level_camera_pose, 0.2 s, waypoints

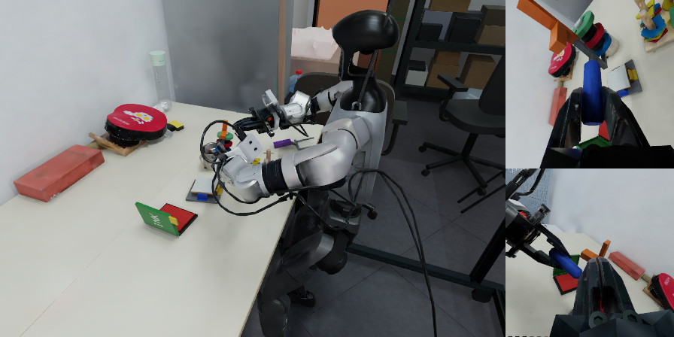R -41 378 737, -90 0 -45, -41 -38 83, 1. L -84 434 670, -31 38 87, 57 81 -15, 20. Camera 627, 0 57 82, 100 0 0
R490595434410500455459462583001 L479609417469538587557581485020

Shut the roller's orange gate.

R489594430410496456461460583002 L479609417469538587558580485008
